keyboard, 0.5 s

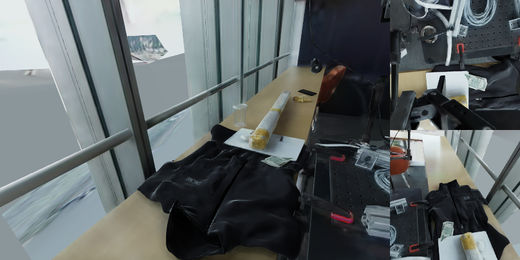R 481 -12 536, 0 99 -11, -61 -9 -79, 88. Camera 404, -3 42 91, 100 8 0

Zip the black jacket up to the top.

> a31 f47 s4 e11 l1 x14
